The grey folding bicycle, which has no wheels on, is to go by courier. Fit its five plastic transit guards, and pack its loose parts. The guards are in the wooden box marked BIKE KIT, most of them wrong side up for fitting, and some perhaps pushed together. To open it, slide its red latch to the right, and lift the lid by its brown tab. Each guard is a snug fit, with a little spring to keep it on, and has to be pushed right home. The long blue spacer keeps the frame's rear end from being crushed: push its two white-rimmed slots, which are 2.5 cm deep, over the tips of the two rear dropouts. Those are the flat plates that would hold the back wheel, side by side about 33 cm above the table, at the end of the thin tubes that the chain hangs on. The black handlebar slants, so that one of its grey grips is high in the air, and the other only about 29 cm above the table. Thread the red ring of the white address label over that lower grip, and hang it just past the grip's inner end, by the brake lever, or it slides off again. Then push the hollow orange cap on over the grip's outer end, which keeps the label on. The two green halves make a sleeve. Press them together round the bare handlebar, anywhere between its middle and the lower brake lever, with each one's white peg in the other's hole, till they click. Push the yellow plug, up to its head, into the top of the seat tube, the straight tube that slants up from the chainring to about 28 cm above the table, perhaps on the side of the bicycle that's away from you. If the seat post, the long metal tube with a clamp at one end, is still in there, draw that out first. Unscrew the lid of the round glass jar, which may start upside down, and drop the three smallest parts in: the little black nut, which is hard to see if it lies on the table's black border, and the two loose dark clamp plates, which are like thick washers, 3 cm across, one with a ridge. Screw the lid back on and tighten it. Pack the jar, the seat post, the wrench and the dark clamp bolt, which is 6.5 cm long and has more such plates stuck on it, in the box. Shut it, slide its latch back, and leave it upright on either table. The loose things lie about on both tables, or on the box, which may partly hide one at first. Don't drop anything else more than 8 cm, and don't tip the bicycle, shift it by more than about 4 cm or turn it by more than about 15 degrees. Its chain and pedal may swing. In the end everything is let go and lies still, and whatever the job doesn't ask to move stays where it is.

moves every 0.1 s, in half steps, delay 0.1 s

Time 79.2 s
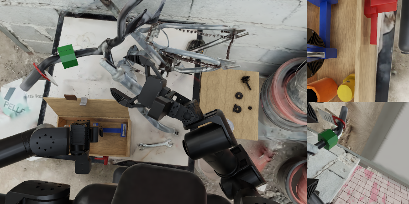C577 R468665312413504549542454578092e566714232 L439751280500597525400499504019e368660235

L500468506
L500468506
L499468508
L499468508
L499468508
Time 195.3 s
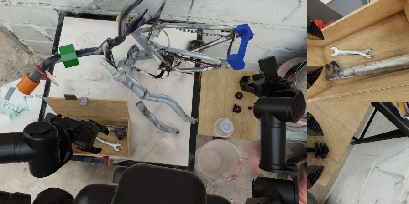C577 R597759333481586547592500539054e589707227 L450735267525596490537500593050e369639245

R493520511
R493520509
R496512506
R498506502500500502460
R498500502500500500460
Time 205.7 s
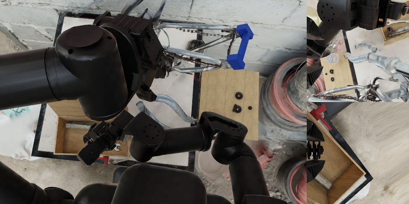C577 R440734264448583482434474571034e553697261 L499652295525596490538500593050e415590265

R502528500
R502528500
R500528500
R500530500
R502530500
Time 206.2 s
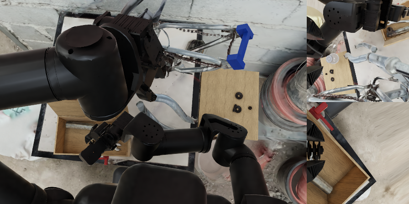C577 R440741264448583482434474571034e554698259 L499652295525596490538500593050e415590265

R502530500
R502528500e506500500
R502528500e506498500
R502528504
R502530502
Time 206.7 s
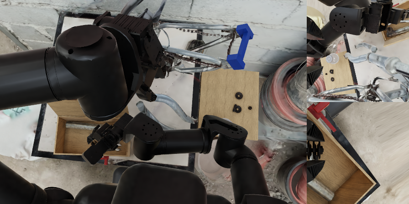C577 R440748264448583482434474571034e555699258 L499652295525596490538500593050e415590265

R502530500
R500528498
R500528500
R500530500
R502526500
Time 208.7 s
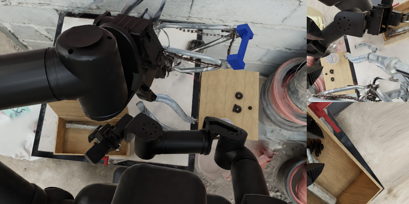C577 R441751264448583482435474571045e556700258 L499652295525596490538500593050e415590265

R498470500
R498470500e499486516
R498470500e499484516
R498470502
R498470500
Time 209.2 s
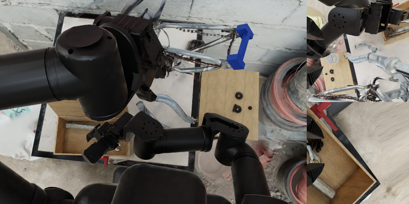C577 R440744264448583482435474571045e555697261 L499652295525596490538500593050e415590265

R498470500
R498470500
R498470500
R498470500500500500505
R498470500500500500505
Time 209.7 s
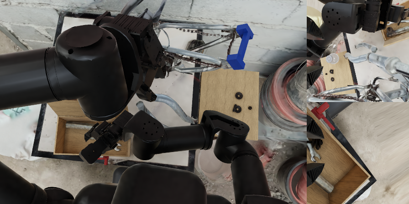C577 R440737264448583482435475571046e555695262 L499652295525596490538500593050e415590265

R498480500
R498492500
hold
hold
Re502502498
R498500500500500506500e509508493
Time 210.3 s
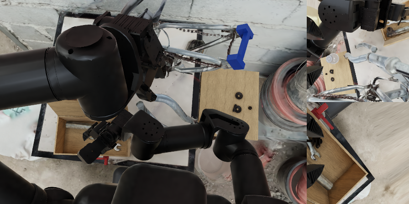C577 R440735265448583482435475571049e555695262 L499652295525596490538500593050e415590265

R494500502497502514500e517516483
R494504504495506518500e526524474
R493502508494508524500e533532464
R496500506492510527500e540536455
R499500510490514531500e544538445
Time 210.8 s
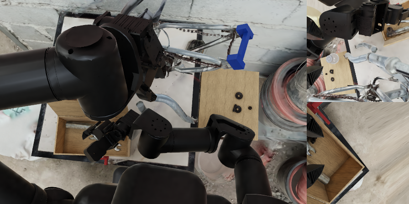C577 R438734266433572482444467576049e562701255 L499652295525596490538500593050e415590265

R503498512491516535500e551540434
R515498515491522537500e556538424
R527496518489526539500e561534415
R539494519491530541500e566528407
R554492522491534541500e566518399
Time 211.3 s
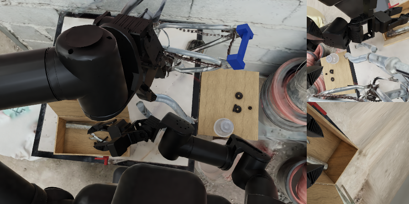C577 R442732271410542495475457587049e576708236 L499652295525596490538500593050e415590265

R573490520491536541500e568508395
R591486521491540541500e569496391
R609484519491542537500e569484391
R625482514493544536500e568472395
R638474509493544536500e568458401
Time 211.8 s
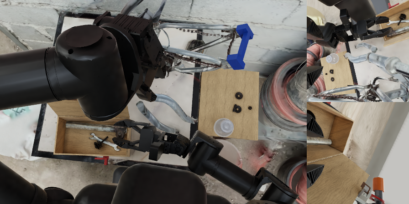C577 R467727277404507528524463590049e593706211 L499652295525596490538500593050e415590265

R648470502493544534500e566448407
R657466496496544530500e563438417
R659460488494542528500e560430428
R658452484494540528500e555426442
R652448482496536528500e550424456
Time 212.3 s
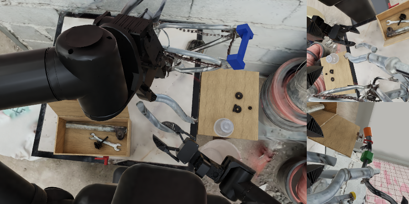C577 R508715277425483564566480573049e609691192 L499652295525596490538500593050e415590265

R646446481496534526500e545424469
R640448483494532524500e542424479
R628448482494526524500e537428489
R616448485494524524500e532434499
R605456490492522523500e528442506
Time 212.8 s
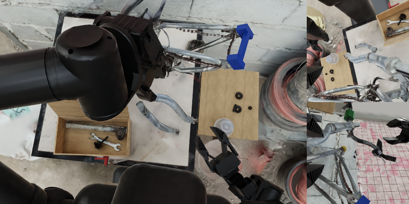C577 R544701273451472583586501551049e619674186 L499652295525596490538500593050e415590265

R591460491492518521500e523448510
R577466494493516517500e519456514
R563472495495512516500e515466515
R548480496495508514500e511476513
R536488499495506510500e507482511
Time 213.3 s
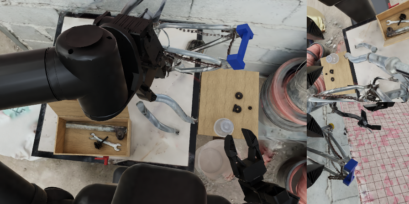C577 R563693272468470590591518538049e624663189 L499652295525596490538500593050e415590265

R522492500498504506500e504490506
R508496499e502498504
R504498498
hold
hold
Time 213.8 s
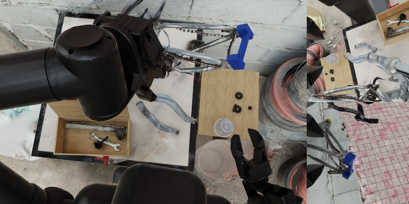C577 R565692272470470591591520537049e624662189 L499652295525596490538500593050e415590265

hold
R504514502498502498500e498504496
R505556510489506487500e493514487
R511610519478512476500e488524477
R517654517468514469500e482534473
R521682508460514469500e478540472
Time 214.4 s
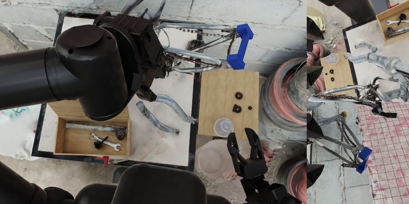C577 R567713275473489596595511528049e622666186 L499652295525596490538500593050e415590265

R520690496456512472500e476542474
R515676485458508479500e476540478
R510642481465506485500e479534484
R505588484479502490500e487522491
R501534492492500497500e494510498
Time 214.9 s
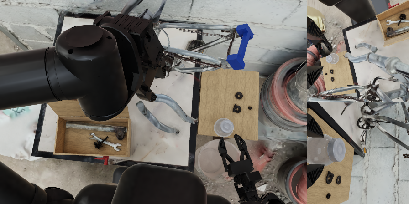C577 R571753272481525595598501520049e617674181 L499652295525596490538500593050e415590265

R502506498
hold
hold
hold
R500500504500500500515
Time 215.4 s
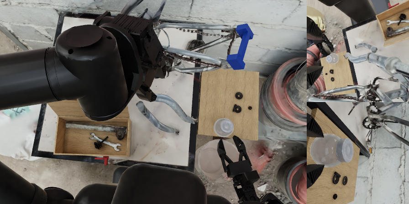C577 R571754272481526595598501520049e616676181 L499652295525596490538500593050e415590265

R497502508500500500515
R497504510500500500525
R495504508500500500518
R497504508500500500521
R495504508500500500514
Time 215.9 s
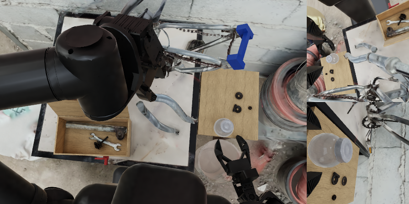C577 R570754274481525595598501519079e616677181 L499652295525596490538500593050e415590265

R495504514500500500515
R494506520500500500510
R494506526500500500506
R494508526
R496508526
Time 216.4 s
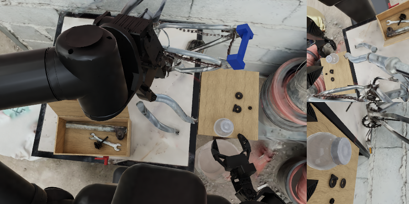C577 R569756279481526595598501519095e615680182 L499652295525596490538500593050e415590265

R496508526
R494506528
R494506528
R497504516
R497504514
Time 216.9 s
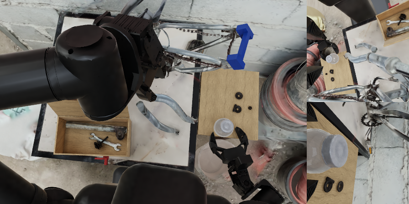C577 R568757285481525595598501519095e613683183 L499652295525596490538500593050e415590265

R497508518
R497504516
R500502506500500498460
R498502500500500500460
R500502500500500500460
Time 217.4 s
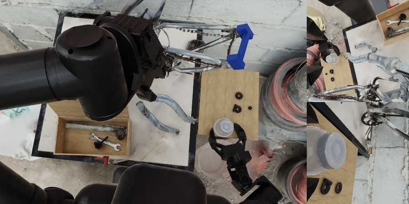C577 R567758288481525595598500519075e612685184 L499652295525596490538500593050e415590265

R500502500500500500460
R500500500500500500460
R500500500500500500460
R500490500
R500480500
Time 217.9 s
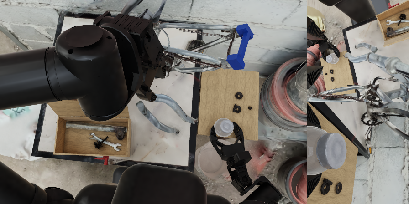C577 R567758288481526595598500519076e613684184 L499652295525596490538500593050e415590265

R498474500
R498472502
R498472502
R498470502
R498470502
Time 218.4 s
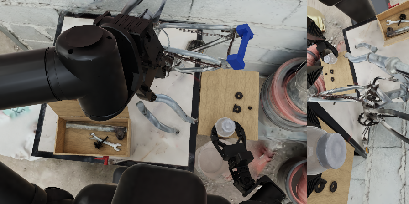C577 R567752288481526595598500519076e616680185 L499652295525596490538500593050e415590265

R500472502
R500482502
R498492500
R498496500
R498494502
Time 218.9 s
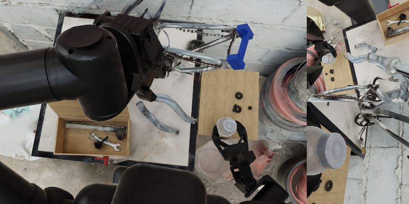C577 R567749288481526595598500519076e618677186 L499652295525596490538500593050e415590265

R498494502
R500496502
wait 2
R498496504e502498502
R493490517500494498490e504496504
R485484535500488496490e505494508
R480472549500484496490e507494511
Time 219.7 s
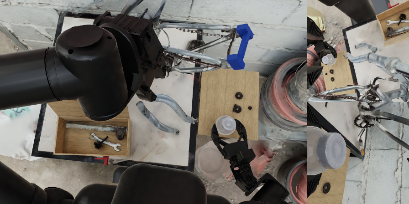C577 R566748291477527594597499524076e619676187 L499652295525596490538500593050e415590265

R471460558498480494490e509492513
R467448564498476494490e511488517
R459440563498470494490e511488519
R455432557499468492490e510486521
R452420546497466492490e512484521
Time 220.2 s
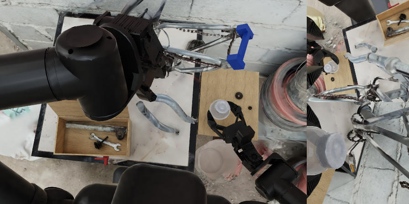C577 R556737305457532584588495547076e621673191 L499652295525596490538500593050e415590265

R446418528493462491490e512482521
R445414512493460491490e512480521
R448416492491460491490e513478519
R454422474489460489490e511478517
R459428457487460487490e511478517
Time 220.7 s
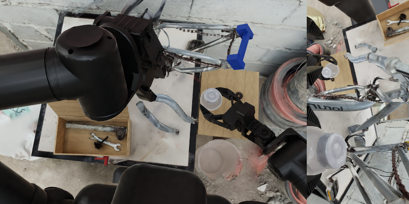C577 R542718304433545559564496577076e624668196 L499652295525596490538500593050e415590265

R466436445487464485490e509478515
R475446440487468485490e507480513
R483456436487472485490e507482511
R491466441489476487490e505484508
R494474447489482489490e504486506
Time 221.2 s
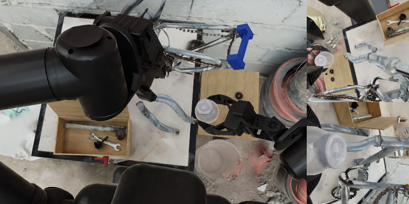C577 R536706288427561530539501592076e626663199 L499652295525596490538500593050e415590265

R499484462491488491490e504490504
R500488478496492494490e502494504
R501496492e500498500
hold
hold
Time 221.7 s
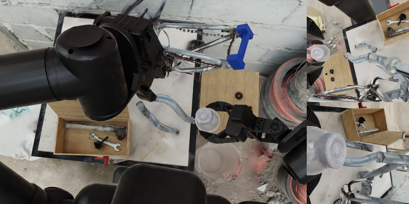C577 R536704282428565524534504594076e626661200 L499652295525596490538500593050e416590266

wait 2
L502502500e500502502
L510504503498498496500e502504506
L522510504499494492500e507506511
L534514505497492492500e513510517
L542520505495490490500e518514524
L548524506495486488500e518518527
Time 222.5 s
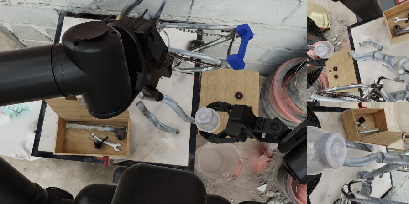C577 R536704282428565523534504594076e626661200 L506655297532594490532499595050e418593269

L550526504493484487500e522522530
L554530502493484487500e524526532
L552534502491482489500e525530534
L550536496489482491500e529532534
L547536494489480493500e529536534
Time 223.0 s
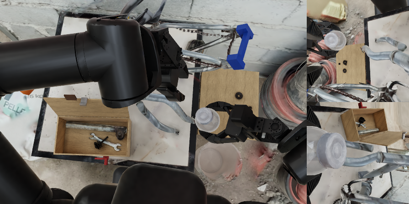C577 R536704282428565523534504594076e626661200 L519663297543590490516503599050e424599277

L543538491488480495500e529538534
L539538487488482497500e531542535
L531538482488482501500e532544533
L528536476488484503500e530544528
L524532474488486503500e528542526
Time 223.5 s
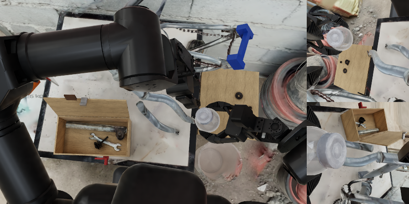C577 R536704282428565523534504594076e626661200 L528673294545589490498512599050e431609285

L518530473488490503500e524542522
L514526475488492505500e525542520
L512522475490492505500e523538518
L510518477490494503500e519534514
L506514478492496503500e515530511
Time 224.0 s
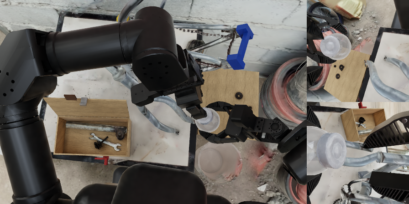C577 R536704282428565523534504594076e626661200 L532680287542589485489521597050e437618289

L505510482494498504500e513526509
L505506486e511518507
L502504494496500502500e506510502
Le502504502
hold
